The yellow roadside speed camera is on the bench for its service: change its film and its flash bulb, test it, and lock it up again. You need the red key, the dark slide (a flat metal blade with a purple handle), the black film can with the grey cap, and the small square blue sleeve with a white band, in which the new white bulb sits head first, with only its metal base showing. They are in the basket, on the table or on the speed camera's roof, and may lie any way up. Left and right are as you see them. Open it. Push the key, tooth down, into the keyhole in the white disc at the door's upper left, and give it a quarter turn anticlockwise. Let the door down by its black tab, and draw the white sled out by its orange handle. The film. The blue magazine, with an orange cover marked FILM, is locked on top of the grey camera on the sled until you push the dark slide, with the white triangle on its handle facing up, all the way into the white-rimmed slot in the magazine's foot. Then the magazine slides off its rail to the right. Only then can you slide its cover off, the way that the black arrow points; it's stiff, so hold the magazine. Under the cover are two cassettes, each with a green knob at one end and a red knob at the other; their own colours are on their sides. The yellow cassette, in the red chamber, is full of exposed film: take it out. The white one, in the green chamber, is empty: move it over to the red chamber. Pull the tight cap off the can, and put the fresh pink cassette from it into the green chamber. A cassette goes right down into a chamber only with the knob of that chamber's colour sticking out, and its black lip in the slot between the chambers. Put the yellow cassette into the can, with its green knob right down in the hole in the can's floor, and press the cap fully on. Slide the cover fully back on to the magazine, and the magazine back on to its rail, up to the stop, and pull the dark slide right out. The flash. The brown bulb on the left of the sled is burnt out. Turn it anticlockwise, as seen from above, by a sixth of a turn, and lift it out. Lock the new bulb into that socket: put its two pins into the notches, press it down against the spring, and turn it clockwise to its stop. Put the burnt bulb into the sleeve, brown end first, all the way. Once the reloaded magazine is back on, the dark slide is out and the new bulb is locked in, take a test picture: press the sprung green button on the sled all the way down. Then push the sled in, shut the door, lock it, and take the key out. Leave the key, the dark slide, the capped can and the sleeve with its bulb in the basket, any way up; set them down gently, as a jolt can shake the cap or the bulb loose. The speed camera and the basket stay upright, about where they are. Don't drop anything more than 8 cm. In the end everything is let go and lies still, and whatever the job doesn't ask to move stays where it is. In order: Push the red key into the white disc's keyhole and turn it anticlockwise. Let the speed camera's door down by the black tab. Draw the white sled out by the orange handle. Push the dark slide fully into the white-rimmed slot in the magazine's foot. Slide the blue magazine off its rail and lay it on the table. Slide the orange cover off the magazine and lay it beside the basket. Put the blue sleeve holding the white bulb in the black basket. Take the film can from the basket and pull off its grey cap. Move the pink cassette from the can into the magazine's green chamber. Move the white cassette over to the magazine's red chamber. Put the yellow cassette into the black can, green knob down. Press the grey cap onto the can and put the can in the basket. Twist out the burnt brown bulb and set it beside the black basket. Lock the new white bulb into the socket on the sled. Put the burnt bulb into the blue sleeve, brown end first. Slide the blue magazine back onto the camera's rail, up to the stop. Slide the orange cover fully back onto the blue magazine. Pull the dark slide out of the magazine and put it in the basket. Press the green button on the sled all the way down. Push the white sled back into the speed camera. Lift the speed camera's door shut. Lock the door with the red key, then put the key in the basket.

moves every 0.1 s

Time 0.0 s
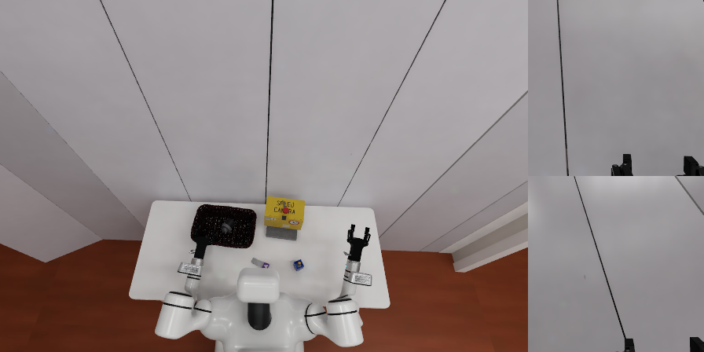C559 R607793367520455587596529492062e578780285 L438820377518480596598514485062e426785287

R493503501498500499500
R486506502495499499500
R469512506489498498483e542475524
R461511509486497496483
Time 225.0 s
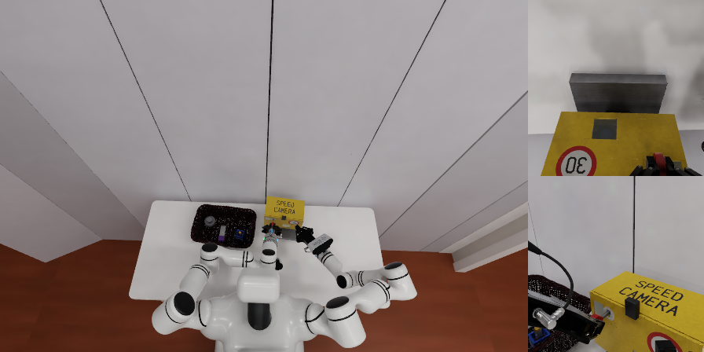C559 R541815376450537578585500553000e611740303 L515823381509571570401499513010e455763326

L500500494e499491507
L500500494e500489508
L500499496
L501499496
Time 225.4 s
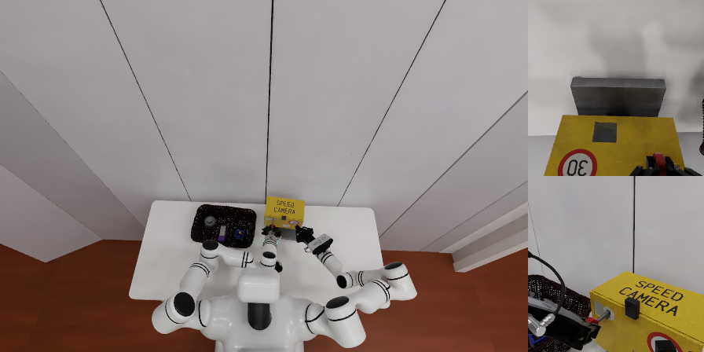C559 R541815376450537578585500553000e611740303 L514823379509571570401500513010e455760327

L501500497
Le500496503
Le500496503
hold
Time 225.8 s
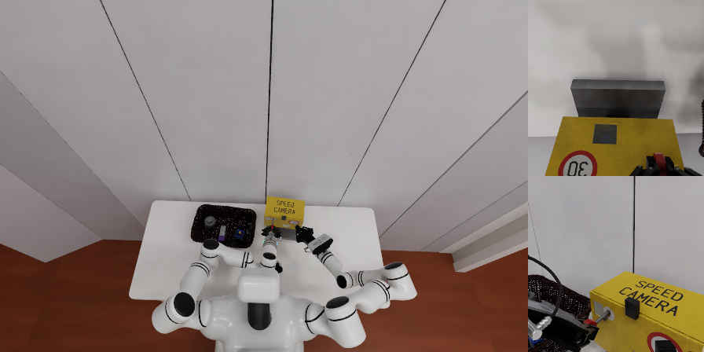C559 R541815376450537578585500553000e611740303 L514824378509571570401499513010e455760328

hold
hold
L500498493
L500497485
L498498488
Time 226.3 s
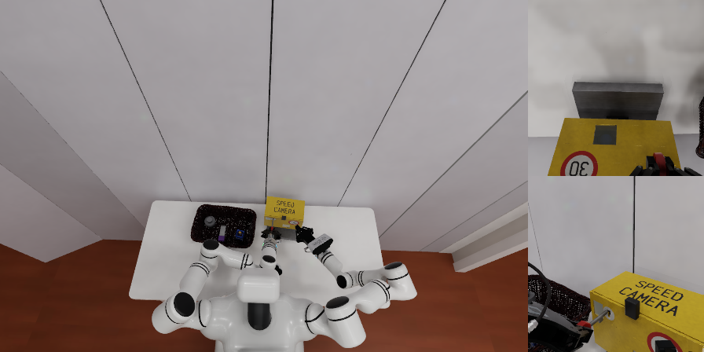C559 R541815376450537578585500553000e611740303 L514823375509571570401500513010e454760328

L497500493499501499491
L473499495496502500492e470489511
L449497496494503502492e447485513
L435496501493503503492
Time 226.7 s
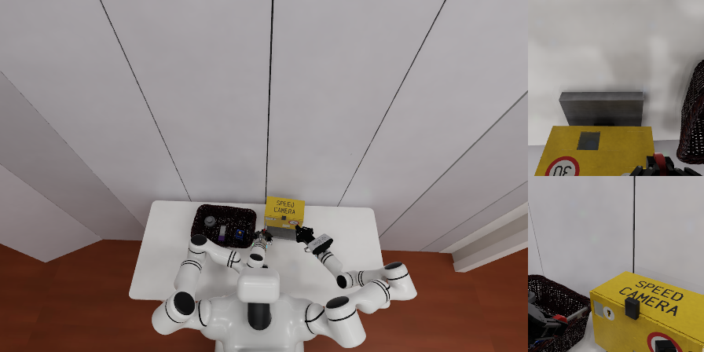C559 R541815376450537578585500553000e611740303 L502822372512575565402500518010e442756331

L434498501493502502492
L442505505493502502492
L449512509493502502492
L460519513493503501492e459492485
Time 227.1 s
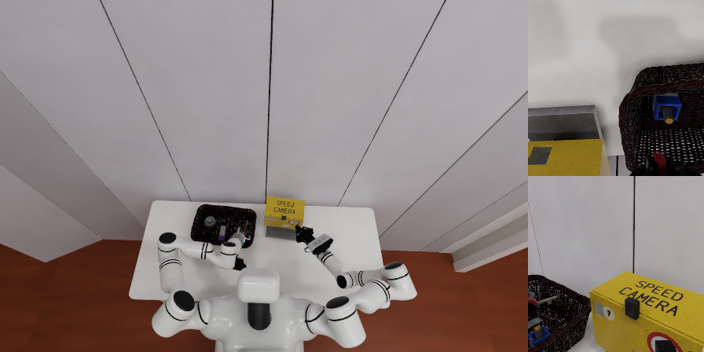C559 R541815376450537578585500553000e611740303 L482824375512581558403499522010e420750331

L467525516493503501492e470496486
L471528516493502500492
L474527516494502500492
L473528517494502500492
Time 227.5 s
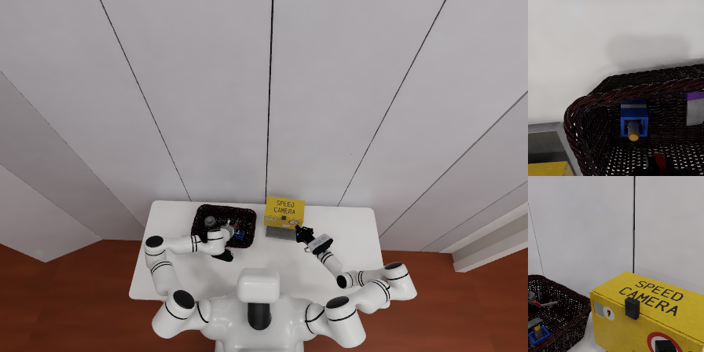C559 R541815376450537578585500553000e611740303 L469836383513586549404499528010e410748327

L474528517493503500492
L479526514494502499492
L486523512496501499492
L496523505
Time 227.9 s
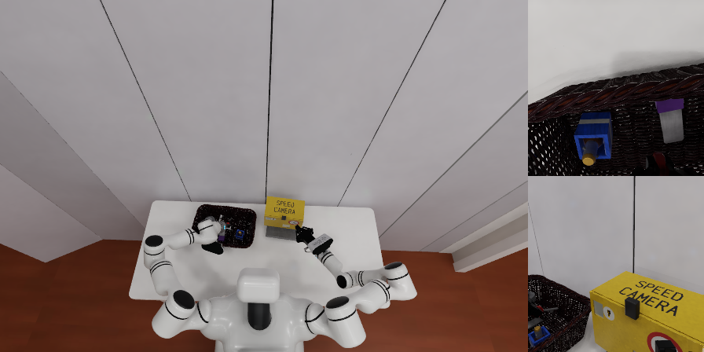C559 R541815376450537578585500553000e611740303 L459847389513590542405499531010e410747327

L503521501
L506515498
L503509498
L503504499
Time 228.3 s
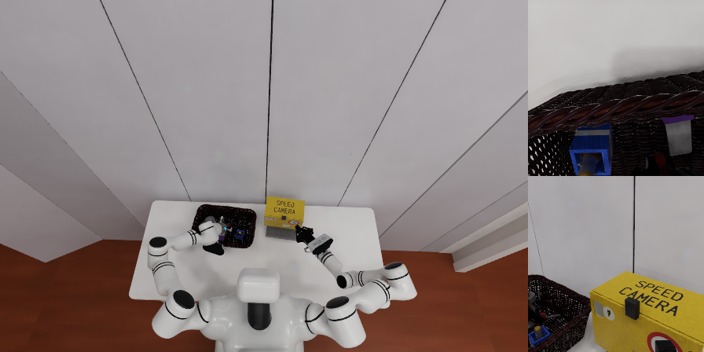C559 R541815376450537578585500553000e611740303 L460852389514590542405500531010e412750326

L501502499
L501501499500501499514
L502501499500501499513
L500501499499500500510
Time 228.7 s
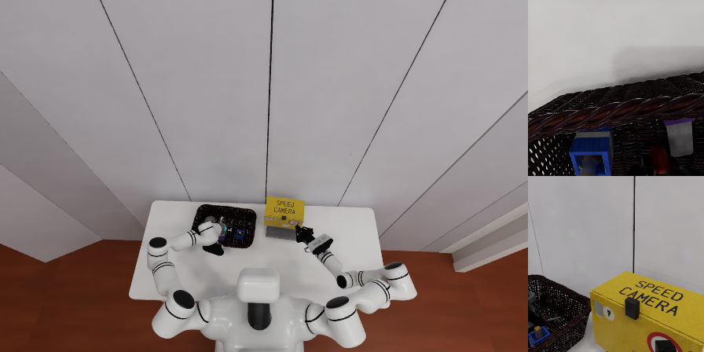C559 R541815376450537578585500553000e611740303 L460852389515590542405501532020e412751326

hold
hold
hold
hold
hold
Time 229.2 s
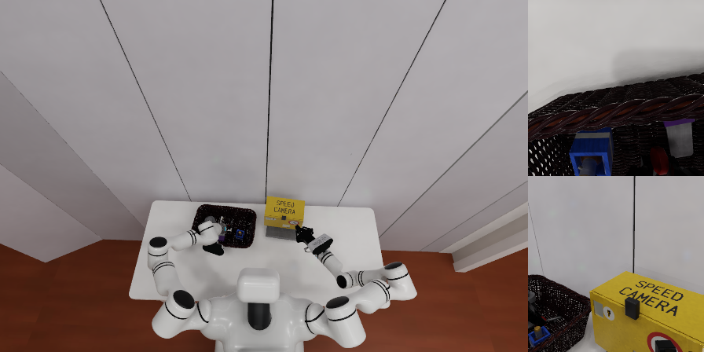C559 R541815376450537578585500553000e611740303 L460852389514590541405501532021e412750326

hold
hold
hold
L500493500
L500486500
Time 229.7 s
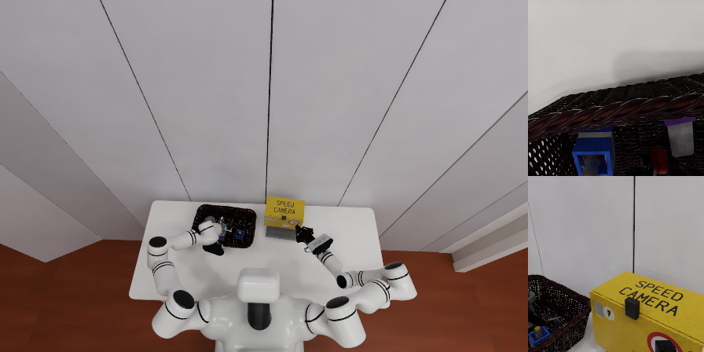C559 R541815376450537578585500553000e611740303 L461851389515590540405501532021e412749327

L499467502
L498453502
L496449504
L494452503
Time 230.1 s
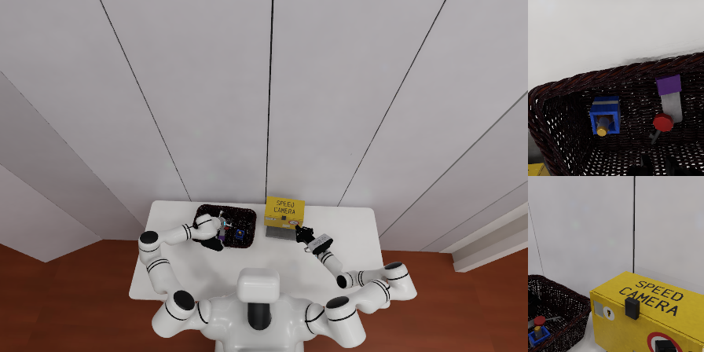C559 R541815376450537578585500553000e611740303 L462836389515590540406501533021e408740328

L495466502
L496478503e495490498
L497490500e497498498
L498497499
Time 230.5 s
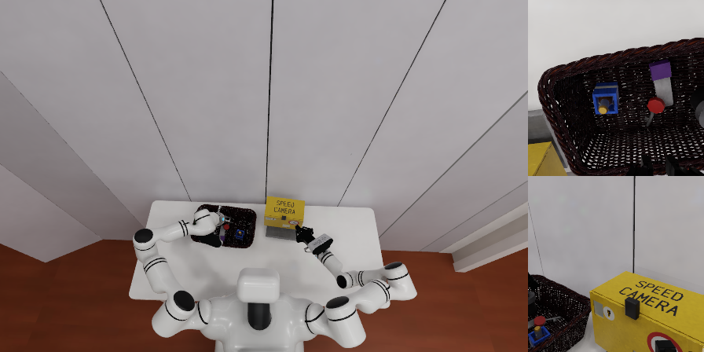C559 R541815376450537578585500553000e611740303 L461825389515590541405501532021e406734328

L497501499
L498500500
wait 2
R503498496501500500540
R506496492501500500540
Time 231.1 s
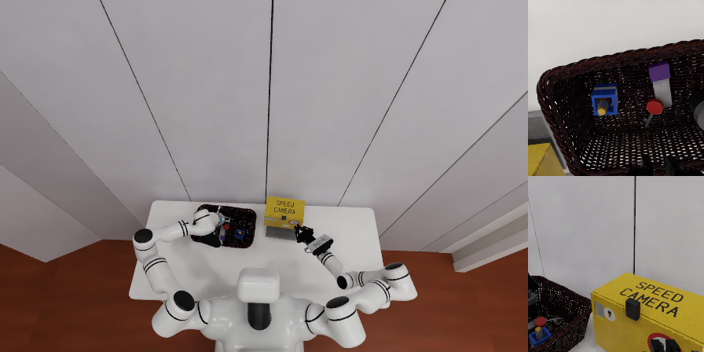C559 R541814375450537579584500554018e611739302 L461825389514590541405501532021e406734328

R511494486500501499531
R514491482500501499512
R513494486
R510496492
